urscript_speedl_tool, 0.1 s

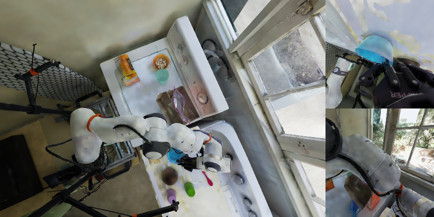R 113 1121 -287, -80 59 -10, 34 32 -88, 23. Camera 1171, 0 100 8, 100 0 0

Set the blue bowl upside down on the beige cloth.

speedl(in_tool([0.001, 0.003, -0.003, -0.01, 0.03, 0.02]), a=5)
rq_move(255)
